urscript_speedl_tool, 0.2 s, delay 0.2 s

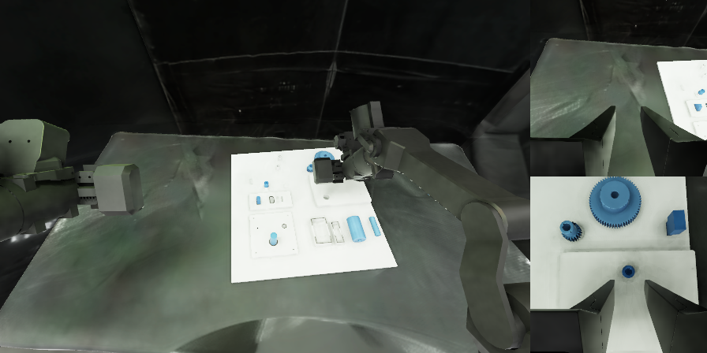R 205 491 363, -3 91 42, 100 0 7, 25. L -252 283 205, 2 66 75, 100 -2 0, 21. Camera 551, 0 81 59, 100 1 0

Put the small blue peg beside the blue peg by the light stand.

speedl(in_tool([0.006, -0.001, 0.019, 0.00, 0.00, 0.00]), a=5) # right
rq_move(178) # right
speedl(in_tool([0.000, 0.000, 0.000, 0.00, 0.00, 0.00]), a=5) # left
rq_move(192) # left
